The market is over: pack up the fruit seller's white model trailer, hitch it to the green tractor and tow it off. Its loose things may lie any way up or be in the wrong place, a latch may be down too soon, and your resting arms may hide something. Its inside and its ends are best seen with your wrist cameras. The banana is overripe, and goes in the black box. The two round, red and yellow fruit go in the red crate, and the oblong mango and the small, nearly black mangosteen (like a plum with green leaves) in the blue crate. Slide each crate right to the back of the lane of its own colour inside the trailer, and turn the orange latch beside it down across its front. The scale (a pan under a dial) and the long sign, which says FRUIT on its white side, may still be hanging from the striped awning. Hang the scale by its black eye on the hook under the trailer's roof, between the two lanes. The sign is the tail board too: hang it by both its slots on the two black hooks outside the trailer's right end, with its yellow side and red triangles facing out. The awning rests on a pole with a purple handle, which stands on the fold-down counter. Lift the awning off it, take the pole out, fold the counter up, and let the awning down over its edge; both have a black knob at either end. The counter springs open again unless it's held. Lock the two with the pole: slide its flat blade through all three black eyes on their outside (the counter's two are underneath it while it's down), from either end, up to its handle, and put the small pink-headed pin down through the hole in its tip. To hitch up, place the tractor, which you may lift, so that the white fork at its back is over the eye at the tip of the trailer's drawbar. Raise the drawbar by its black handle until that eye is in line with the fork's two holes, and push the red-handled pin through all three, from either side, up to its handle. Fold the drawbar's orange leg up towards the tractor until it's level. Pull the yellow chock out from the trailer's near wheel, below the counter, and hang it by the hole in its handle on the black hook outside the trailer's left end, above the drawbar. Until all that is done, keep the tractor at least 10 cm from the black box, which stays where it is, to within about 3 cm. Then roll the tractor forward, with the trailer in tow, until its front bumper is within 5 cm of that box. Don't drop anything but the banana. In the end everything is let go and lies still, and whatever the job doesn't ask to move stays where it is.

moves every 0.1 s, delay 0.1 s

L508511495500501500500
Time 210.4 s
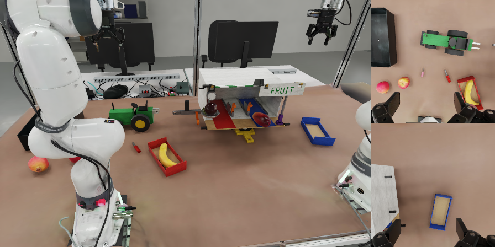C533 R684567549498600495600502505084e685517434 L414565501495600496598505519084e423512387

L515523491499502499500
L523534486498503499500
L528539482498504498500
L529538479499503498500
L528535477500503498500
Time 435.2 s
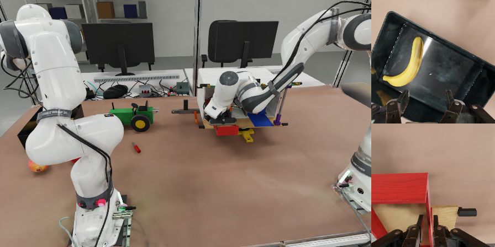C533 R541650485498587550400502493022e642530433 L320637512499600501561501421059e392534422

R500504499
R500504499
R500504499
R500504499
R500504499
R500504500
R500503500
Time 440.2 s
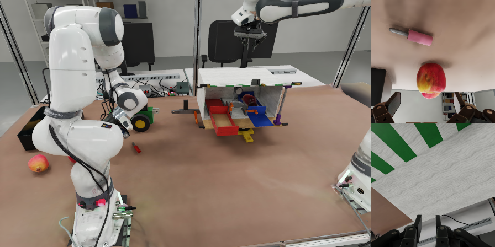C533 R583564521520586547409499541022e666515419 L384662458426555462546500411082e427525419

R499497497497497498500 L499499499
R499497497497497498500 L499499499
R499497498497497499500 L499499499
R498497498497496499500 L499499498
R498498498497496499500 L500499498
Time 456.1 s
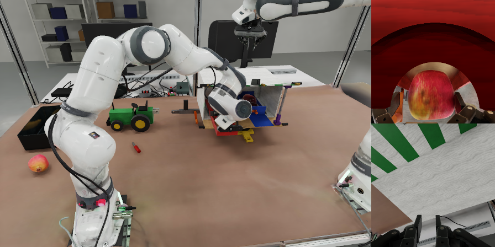C533 R583563521520587546407501538022e666515419 L553645504495554584400502493084e465539418

L500496499
L499496499
L499496499
L499497499
L499497499
L499497499
L499497500
L499490488
L500483477
L501477463
L498472452
L493474441
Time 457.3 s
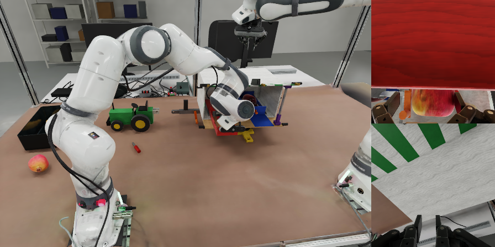C533 R583563521520587546407501538022e666515419 L557643498498554584400504495084e466537416

L488477436
L478482444500496501500
L470487454499495501500
L453491467498490500500
L440493477497487500500
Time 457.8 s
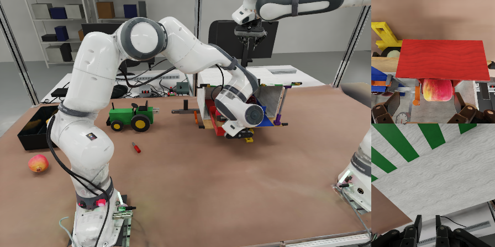C533 R583563521520587546407501538022e666515419 L556639480497554584400506493084e464531408

L422494480497482499500
L408495479496478498500
L398494477495475497500
L393493476495474497500
L391492476495473497500
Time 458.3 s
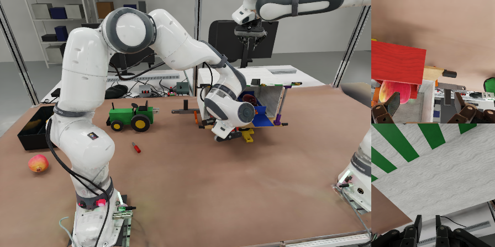C533 R583563521520587546407501538022e666515419 L530641476478560577406509466084e456524402

L392492475495472497500
L393494474494471497500
L395496474494471496500
L397498475494470496500
L398499476494470496500
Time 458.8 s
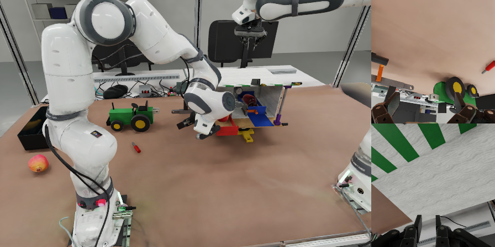C533 R583563521520587546407501538022e666515419 L495642470455567559426509434084e445517394

L404500477494471497500
L409500478495473497500
L409502477495472497500
L407504475494470497500
L404506474494467497500
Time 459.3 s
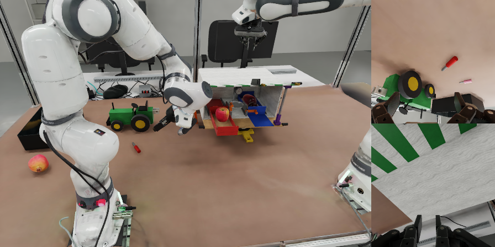C533 R583563521520587546407501538022e666515419 L463643467440572535455506411084e436514388

L403508473494466496500
L405511472495465497500
L407513470495464497500
L411516468495464497500
L414518466495463496500
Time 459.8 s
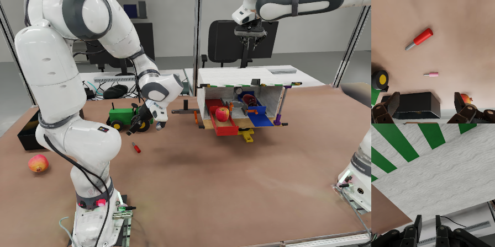C533 R583563521520587546407501538022e666515419 L427648463434575502499501400084e430513389

L417519462496464496500
L420520460496464496500
L422519458497470497500
L424517458498475498500
L424513460499485499500
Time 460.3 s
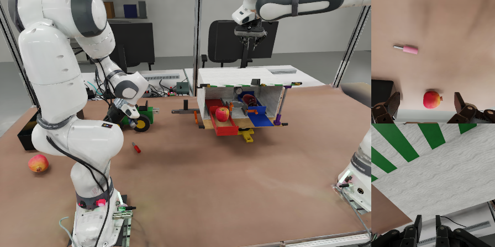C533 R583563521520587546407501538022e666515419 L393653454441576473540498408084e423513392

L422510462500493500500
L422508464501497500500
L423506465501499500500
L430505469
L437505473500500499500
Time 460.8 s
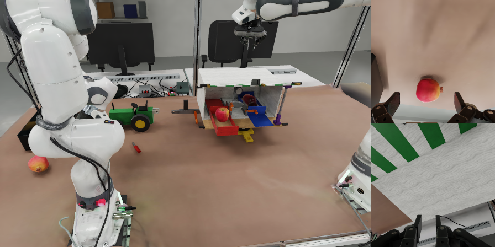C533 R583563521520587546407501538022e666515419 L360656446441576471547503412084e416514392

L452505479
L463506485
L479505491497502499500
L490504495497502499500
L498504496497503499500
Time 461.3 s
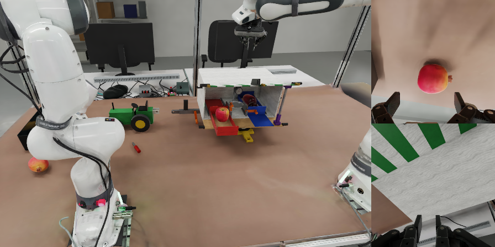C533 R583563521520587546407501538022e666515419 L346657442441576472548504412084e412514392

L500503495497502498500
L501502494497502498500
L501501494498502498500
L501501494498502498500
L501501494497502499500
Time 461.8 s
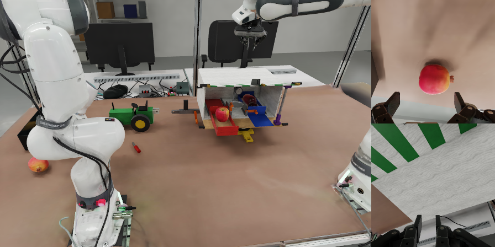C533 R583563521520587546407501538022e666515419 L346658443441576472547504412084e412515394

L501500493497501499500
L501501493497501499500
L501500493497501499500
L501500493497501499500
L501500493497501499500
L495511489497501499500
L489521484497501499500
L483529481
L481535481
L479535482
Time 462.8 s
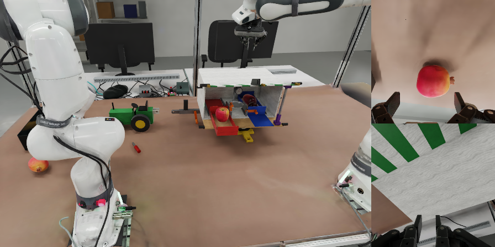C533 R583563521520587546407501538022e666515419 L342663439441575472545502411084e409516398

L479534485
L480531487
L482528489
L489520492
L494512495
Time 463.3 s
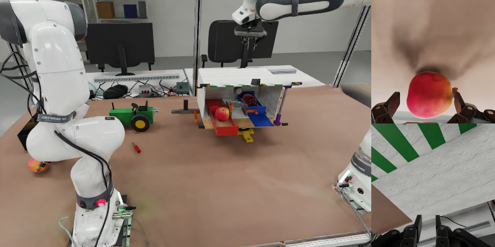C533 R583563521520587546407501538022e666515419 L334674435441575471545501411084e404521408

L499505497
L501501498
L502500497
L502500497
L502500497
L502500497
L503500497
L503500497
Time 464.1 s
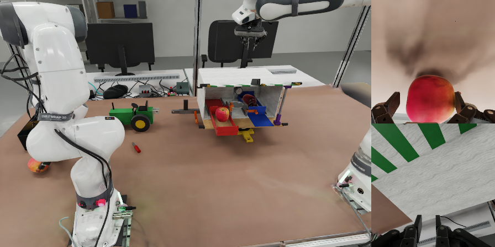C533 R583563521520587546407501538022e666515419 L333675435441575471546501411084e403522410

L503500497
L503500497
L503500497
L503500497
L503499497
L503499498
L502498498
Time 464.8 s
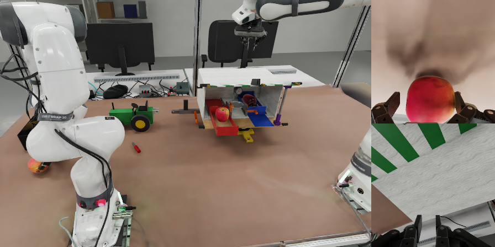C533 R583563521520587546407501538022e666515419 L333675434441576471546501411084e402522410

L502498499
L502498499
L502498499500500500460
L502498499500500500460
L502498499500500500460
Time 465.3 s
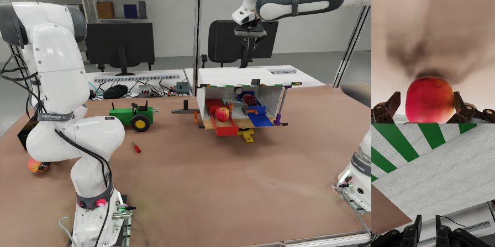C533 R583563521520587546407501538022e666515419 L333676434442576471546501411074e402522410

L501498500500500500460
L501498500500500500460
L501498500500500500460
L501498500
L501498500
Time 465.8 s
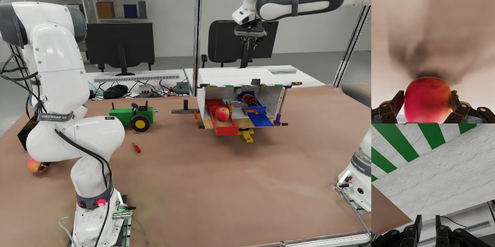C533 R583563521520587546407501538022e666515419 L334675434442576471546501411073e403522409

L501498500
L501498500
L501488500
L501477499
L501466499
L501457497
L502458496
L503463495
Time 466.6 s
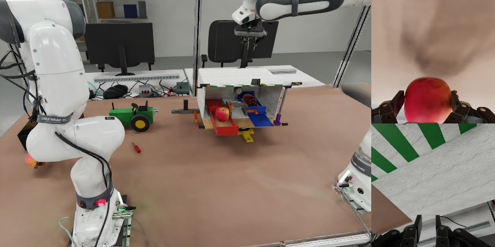C533 R583563521520587546407501538022e666515419 L333666435441576472546503411073e405518402

L503476495
L503487495
L503495495497499498490
L502499496497499498490
L501500497497499498490
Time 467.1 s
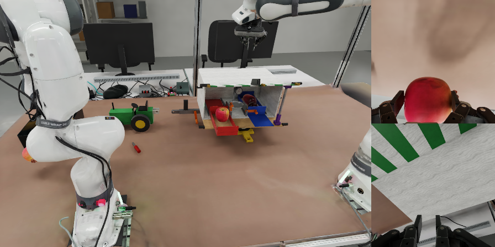C533 R583563521520587546407501538022e666515419 L334660435441576473546504411073e408515394

L500499497497500499490
L500499498497500499490
L499499498497500499490
L499499498497500499490
L499499498497500499490
L499499498497500499490
L499499498497500499490
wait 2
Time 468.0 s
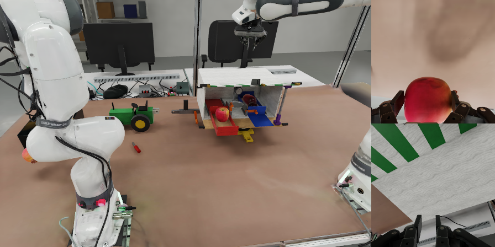C533 R583563521520587546407501538022e666515419 L334660434441576472546502411073e408515394

L499499502
L498499503
L498499503
L498499503
L498499502
L511496508
L524494514
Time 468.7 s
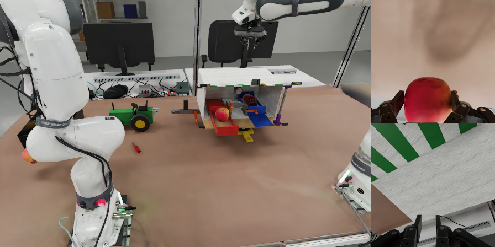C533 R583563521520587546407501538022e666515419 L335660433442576471546501411073e409515393

L545488523
L562484528
L575481528500504501490
L580480526500506501490
L580480522499510501490
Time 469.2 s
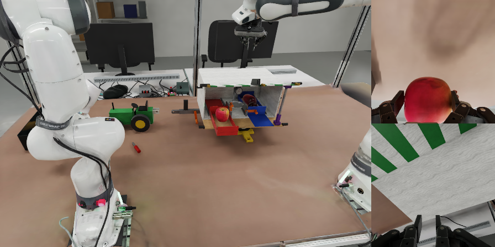C533 R583563521520587546407501538022e666515419 L356656443442576470544499410073e415514391

L579480520498514500490
L579481518497517500490
L579481517497519499490
L579482515496520499490
L579482514496521499490
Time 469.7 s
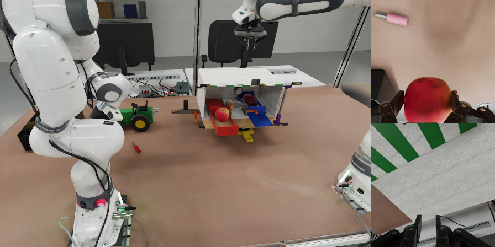C533 R583563521520587546407501538022e666515419 L388650451437575479525494403073e422512384

L579483513496523498490
L580484513496525498490
L580484512496527497490
L581484512496529496490
L582484512496530495490
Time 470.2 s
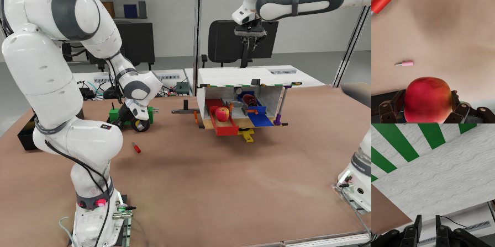C533 R583563521520587546407501538022e666515419 L420645453436576495491486401073e426512378

L583484512496531495490
L584484513497530495490
L585485513498530494490
L587485514499529493490
L588486514500528493490
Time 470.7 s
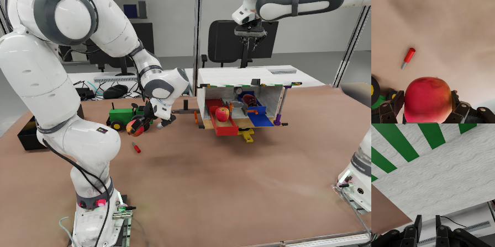C533 R583563521520587546407501538022e666515419 L451639456443580516453483414073e428512373

L589487515501528493490
L590488515502528493490
L591489516502527493490
L591489517503527494490
L591488520504526495490
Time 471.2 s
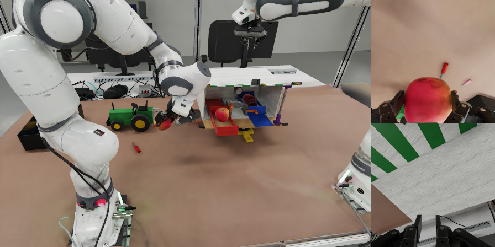C533 R583563521520587546407501538022e666515419 L482632458459584535424490436073e430512373

L592488521505525495490
L594488521506524496490
L595487520507524496490
L596486519507524497490
L596486519507523497490
